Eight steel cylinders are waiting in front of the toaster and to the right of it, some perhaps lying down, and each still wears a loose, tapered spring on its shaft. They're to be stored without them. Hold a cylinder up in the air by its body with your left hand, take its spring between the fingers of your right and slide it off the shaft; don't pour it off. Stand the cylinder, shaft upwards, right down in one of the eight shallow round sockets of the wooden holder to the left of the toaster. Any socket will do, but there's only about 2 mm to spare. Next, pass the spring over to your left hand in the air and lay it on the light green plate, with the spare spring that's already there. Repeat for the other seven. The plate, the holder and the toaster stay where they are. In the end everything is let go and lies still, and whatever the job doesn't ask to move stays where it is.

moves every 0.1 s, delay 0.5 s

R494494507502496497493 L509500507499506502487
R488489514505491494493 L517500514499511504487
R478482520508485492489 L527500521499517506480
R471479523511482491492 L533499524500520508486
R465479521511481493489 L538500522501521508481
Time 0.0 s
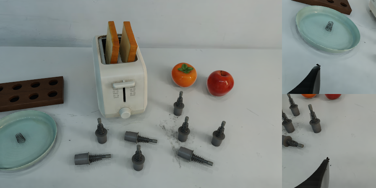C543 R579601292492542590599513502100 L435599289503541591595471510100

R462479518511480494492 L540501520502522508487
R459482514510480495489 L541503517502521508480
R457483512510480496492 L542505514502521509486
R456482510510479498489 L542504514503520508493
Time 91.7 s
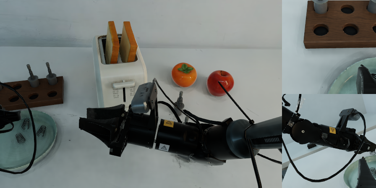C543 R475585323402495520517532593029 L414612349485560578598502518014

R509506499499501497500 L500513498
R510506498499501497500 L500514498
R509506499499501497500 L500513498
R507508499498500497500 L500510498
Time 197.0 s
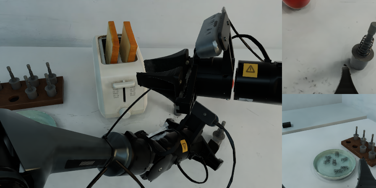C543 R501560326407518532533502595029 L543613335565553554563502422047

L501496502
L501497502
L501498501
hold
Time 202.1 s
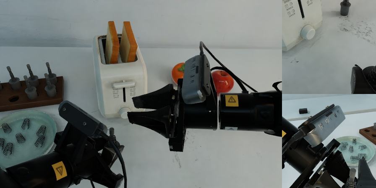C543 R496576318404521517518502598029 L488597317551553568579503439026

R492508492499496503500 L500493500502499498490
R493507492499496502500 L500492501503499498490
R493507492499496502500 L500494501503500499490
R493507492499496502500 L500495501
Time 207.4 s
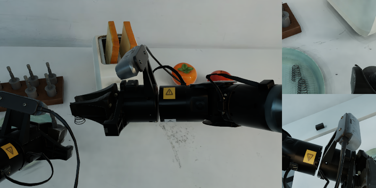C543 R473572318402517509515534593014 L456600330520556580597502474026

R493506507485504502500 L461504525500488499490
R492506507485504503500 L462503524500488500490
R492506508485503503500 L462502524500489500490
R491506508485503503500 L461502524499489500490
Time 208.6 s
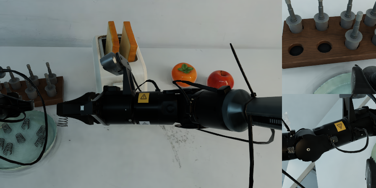C543 R463580324402517511520575564014 L420604356490558581599503511026

R494500505493502501500 L478506511499495499490
R494500505493502501500 L477506512499496499490
R496499504495502501500 L483504508499497500490
R497499502496501501500 L486505506
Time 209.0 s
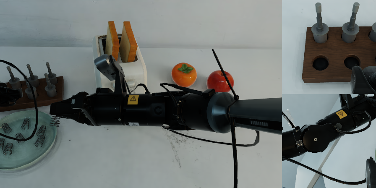C543 R459583326402516513520584551014 L410605363483559579598503519026

R497499502497501501500 L488505506499498500490
R497498503497501501500 L488505506
R498498503497501501500 L489504505499497499490
R498497503497501501500 L490504504
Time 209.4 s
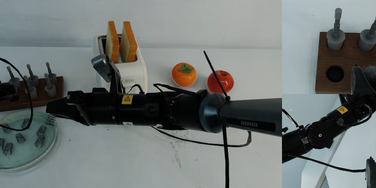C543 R457584327402516514521587545014 L404607367480560578597502523026

R498498502497501501500 L491504504
R498498502497501501500 L490504504
R499498502 L491503503500498500490
R500497502 L493501501
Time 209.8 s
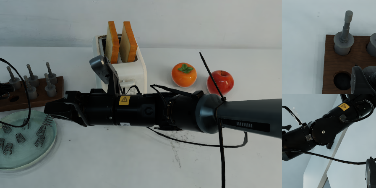C543 R456584328402516514521588542014 L401609370479560577597502524026

R500496502 L495500499
R500496502 L495498499
R500497501 L495498499
R501498501 L495498499
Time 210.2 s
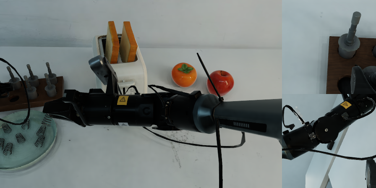C543 R456585328402517514521590539014 L399611371479561577597502525026

L496498500
L498498500
hold
hold
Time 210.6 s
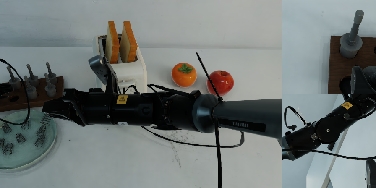C543 R455584328402516514520590539014 L399611371479561577597502525026

hold
L496504500
L493509501500499500490
L494508501
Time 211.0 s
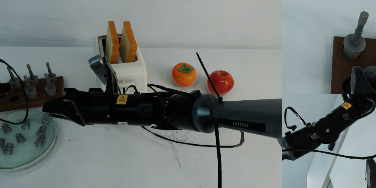C543 R455584328402516514520590538014 L398611371478560577596502526026

L496509502
L497509502
L497507502
L499507502
L500506502
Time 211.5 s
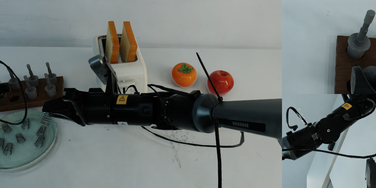C543 R455584328402516514520590538014 L396613371477561576596502528026

L501506503
L501505504
L500504504
L500504504
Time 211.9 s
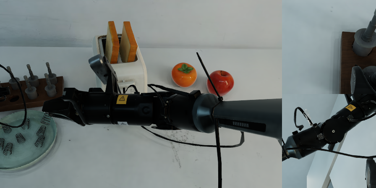C543 R455584328402516514520590538014 L395615371477561576596501528026

L501506503
L501508502
L501508501
L501507501
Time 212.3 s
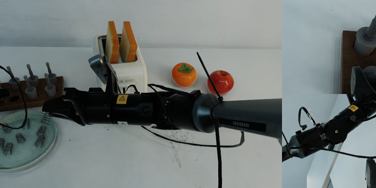C543 R455584328402516514520590539014 L395616372477560576596501528026

L501507500
L502507500
L501507500
L501507499
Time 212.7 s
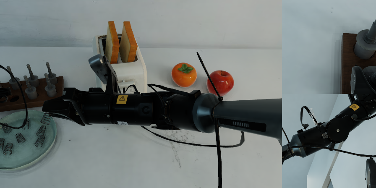C543 R455584328402516514520590539014 L395616373477560577596501528026

L501506499
L501506499
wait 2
R499500500 L500501499500500500514
R499501500 L500501499500500500510
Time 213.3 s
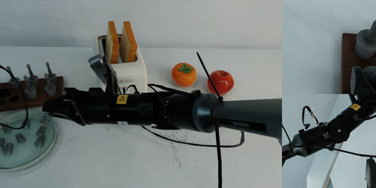C543 R455584328402516514520590539014 L395618373477560577596501528026

L502496493500500500507
L504491485
L509488480
L512483480500501500500
L518480477501503500500
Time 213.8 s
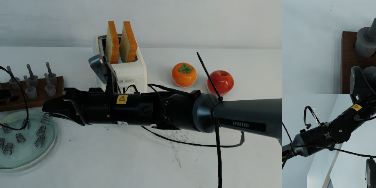C543 R455584328402516514520590539014 L395618373477560577596502528035

L522480474501503500500
L528480471501504500500
L530480471501504500500
L529479470502504500500
